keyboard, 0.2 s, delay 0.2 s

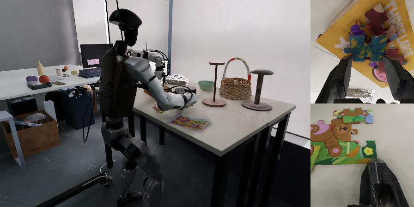R 124 389 1045, -32 54 78, 91 -4 40, 0. L 33 307 1300, 6 97 24, -98 2 19, 43. Camera 400, 0 33 94, 100 0 0

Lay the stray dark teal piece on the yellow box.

L> x3
